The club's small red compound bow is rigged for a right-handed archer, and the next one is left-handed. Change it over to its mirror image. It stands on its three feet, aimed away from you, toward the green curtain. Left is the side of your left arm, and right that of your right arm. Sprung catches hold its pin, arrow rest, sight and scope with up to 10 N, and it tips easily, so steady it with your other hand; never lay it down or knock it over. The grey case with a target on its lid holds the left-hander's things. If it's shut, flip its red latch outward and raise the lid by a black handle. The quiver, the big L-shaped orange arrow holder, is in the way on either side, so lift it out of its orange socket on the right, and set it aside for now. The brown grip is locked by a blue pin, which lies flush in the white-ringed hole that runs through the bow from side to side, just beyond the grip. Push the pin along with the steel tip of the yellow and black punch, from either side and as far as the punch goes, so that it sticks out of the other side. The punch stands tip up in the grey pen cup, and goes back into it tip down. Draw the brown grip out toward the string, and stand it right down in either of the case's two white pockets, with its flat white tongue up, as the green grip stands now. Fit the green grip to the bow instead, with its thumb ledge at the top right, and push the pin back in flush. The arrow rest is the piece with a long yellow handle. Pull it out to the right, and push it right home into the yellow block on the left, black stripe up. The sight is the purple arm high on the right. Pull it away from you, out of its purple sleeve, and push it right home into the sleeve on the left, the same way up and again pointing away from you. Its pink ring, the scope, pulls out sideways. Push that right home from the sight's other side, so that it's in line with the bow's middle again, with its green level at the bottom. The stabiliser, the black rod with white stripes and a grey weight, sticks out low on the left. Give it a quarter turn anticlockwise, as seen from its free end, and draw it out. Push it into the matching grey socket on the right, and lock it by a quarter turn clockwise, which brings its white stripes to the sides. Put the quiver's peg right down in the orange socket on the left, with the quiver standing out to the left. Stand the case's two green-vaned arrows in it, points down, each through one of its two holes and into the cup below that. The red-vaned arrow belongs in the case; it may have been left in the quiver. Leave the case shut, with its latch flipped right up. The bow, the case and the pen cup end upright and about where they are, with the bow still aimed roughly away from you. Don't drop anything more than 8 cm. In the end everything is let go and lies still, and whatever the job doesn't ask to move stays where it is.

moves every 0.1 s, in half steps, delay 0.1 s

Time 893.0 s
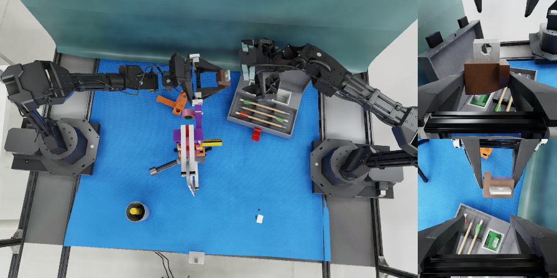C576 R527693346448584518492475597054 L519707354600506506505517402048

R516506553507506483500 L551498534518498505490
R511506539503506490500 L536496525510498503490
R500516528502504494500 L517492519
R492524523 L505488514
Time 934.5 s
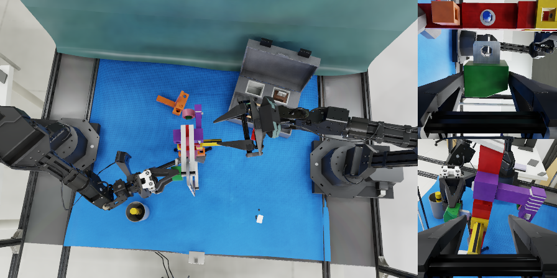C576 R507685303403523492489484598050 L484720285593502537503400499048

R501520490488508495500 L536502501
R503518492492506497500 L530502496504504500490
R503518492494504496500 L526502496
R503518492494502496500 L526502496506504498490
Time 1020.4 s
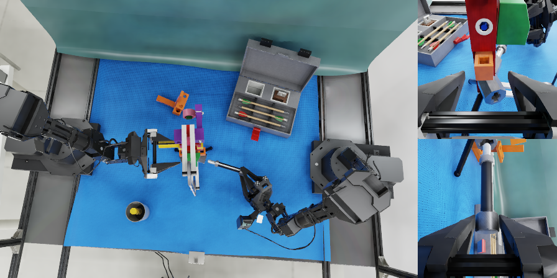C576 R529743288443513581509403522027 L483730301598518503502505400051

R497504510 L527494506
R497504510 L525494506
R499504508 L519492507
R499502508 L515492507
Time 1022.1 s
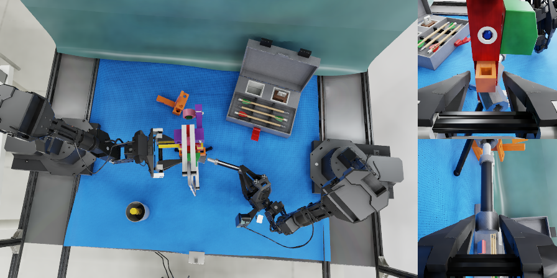C576 R528743289444513582509403522027 L487730302598519505504503400030

L500496498500502498479
L500498498500502498479
L500498500500500498479
hold
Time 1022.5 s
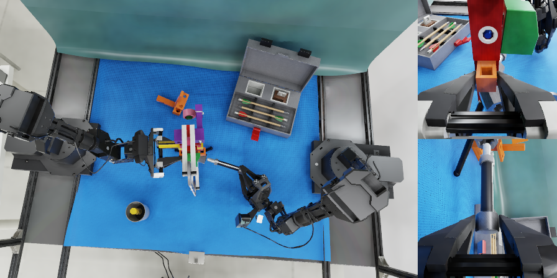C576 R528743289444513582509403522027 L487730302598519505504503400022

hold
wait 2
R500500500500498500490
R498500502
R496498502
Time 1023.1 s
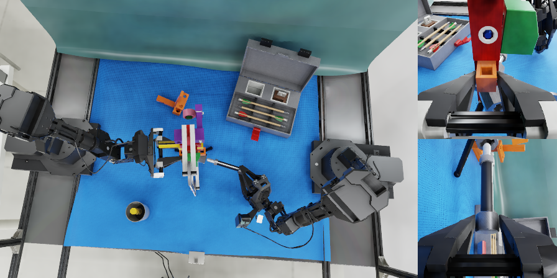C576 R528743289443513581509403522027 L487730302598518505504503400022

R496500506
R494500506
R492500505
R490500503
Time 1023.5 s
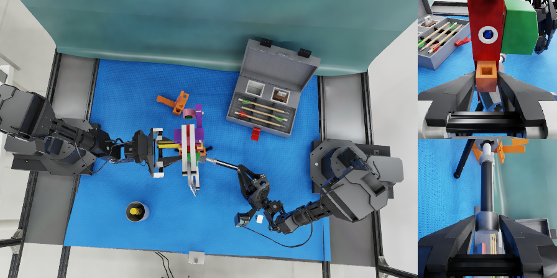C576 R527743290443513581509403522027 L487730302598518505504503400022

R490500501
R490500501
R488500503
R486500503
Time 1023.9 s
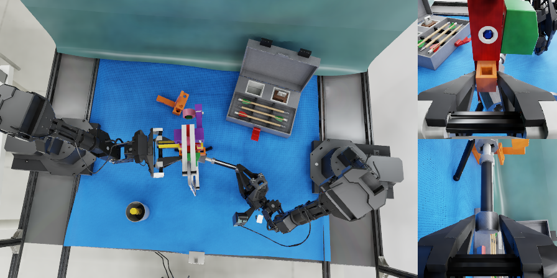C576 R526743290443513581509403522027 L487730302598518505504503400022

R486500503
R488500503
R490500503
R492500503
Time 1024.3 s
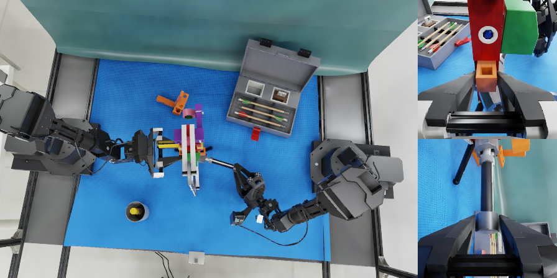C576 R524743291443513581509403522027 L487730302598518505504503400022

R492500503
R490500503
R488500503
R488500503
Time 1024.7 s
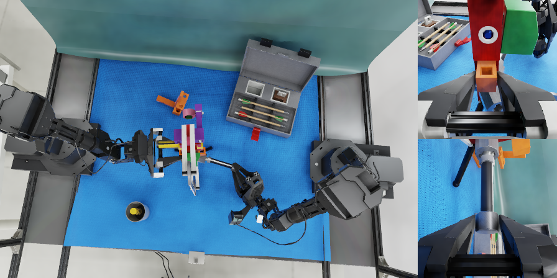C576 R522743291443513581509403522027 L487730302598518505504503400022

R486500503
R490500503
R494500502
hold
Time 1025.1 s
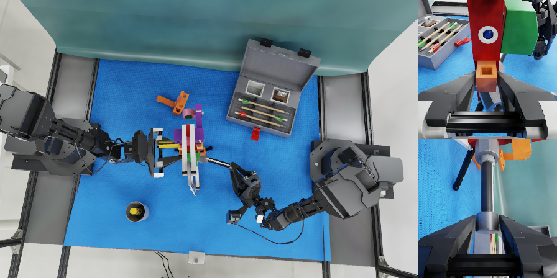C576 R521743292443513581509403521027 L487730302598518505505503400022

hold
R498500500486500503490
R498500498472498506490
R498500498463498511490
R500500500459498511490
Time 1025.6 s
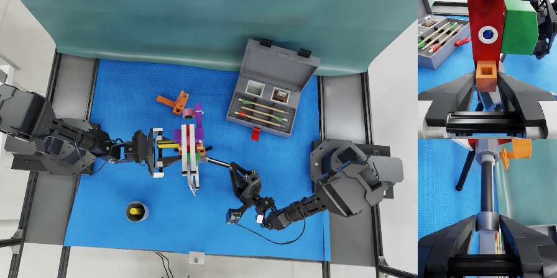C576 R521743292443519580511405530027 L487730303598518505505503400022

R500500500457498511490
R500500500455498511490
R500502498457498511490
R498502498457498511490
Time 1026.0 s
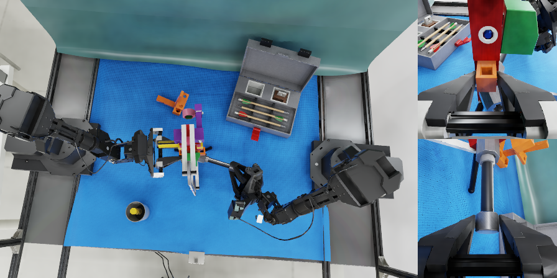C576 R521743291441534573518417553027 L487730303598518505505503400022

R498500498457498513490
R500500498457496513490
R500500498457496511490
R498498498457496511490
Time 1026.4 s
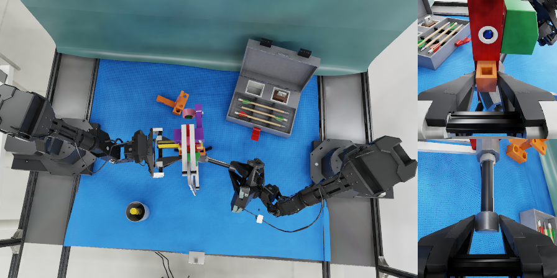C576 R521744291438547563524436573027 L487730303598518505505503400022

R498500496457496511490
R498500496459496513490
R498498496459496513490
R498498498459496513490
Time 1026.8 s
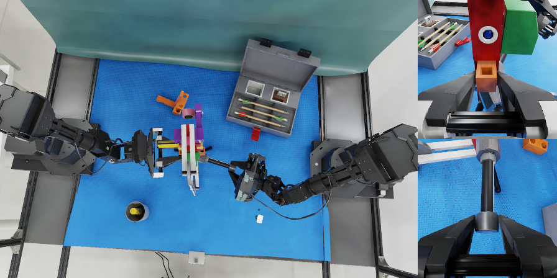C576 R521744291434557549529459587027 L487730303598518505505503400022

R498498496459496511490
R498496496461496511490
R498496496461496511490
R500496496461496513490
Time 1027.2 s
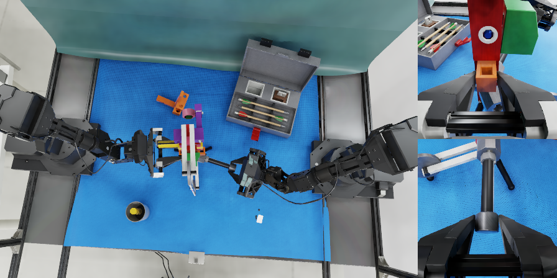C576 R520744291429563532531486594027 L487730303598518505505503400022

R498496496461496513490
R500496498463496513490
R498494500463496513490
R500496500465494513490
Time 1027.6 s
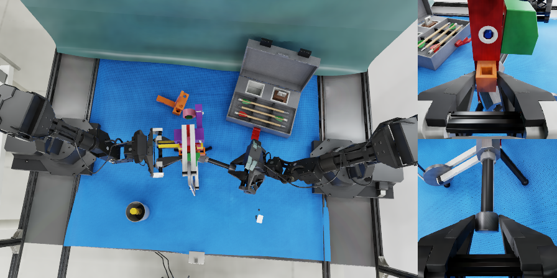C576 R520743290424563515532515594027 L487730302598518505504503400022

R500496500480494507490
R500496502496494504490
R500496502
R498496500
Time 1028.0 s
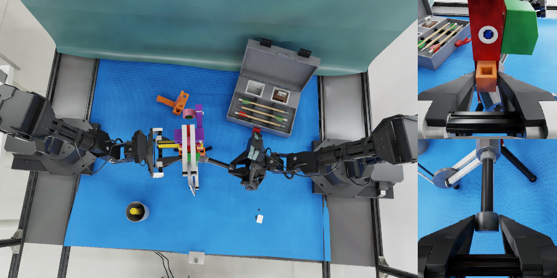C576 R520743290422562506529528592027 L487730302598518505504503400022

R498496500
R498496500
R498496500
R498496500
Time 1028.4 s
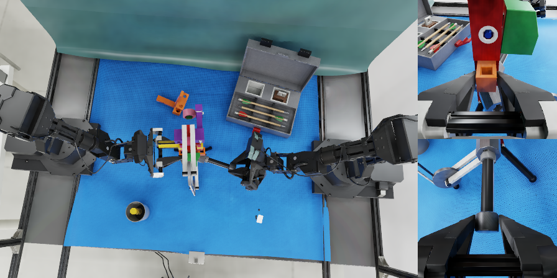C576 R520743290422562506529528592027 L487730302598518505504503400022

R498496500500500502523 L502500498500500502529
R500496500500500502523 L502500498500500502529
R500496500500500502519 L500502500498500502523
L494508500500500504505
L494508502
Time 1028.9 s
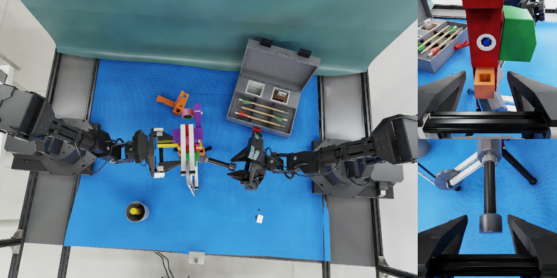C576 R520742291421560506528528592048 L488729302598517505504503400049

L494508502
L496506500
R518490497 L480502499
R534478498 L464500501
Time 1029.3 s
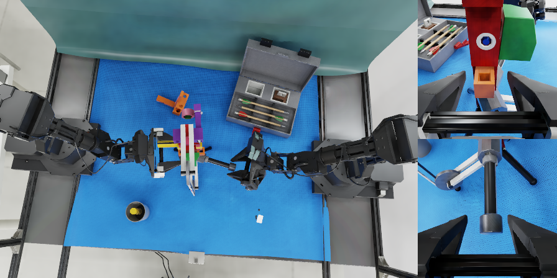C576 R520742291421560506528528592048 L488729302598517505505503400049

R532458506502500504500 L444492498
R523446514505500510500 L432488499
R496444526509502515500 L444480508498502498500
R475446540512504521500 L461476521494500498500
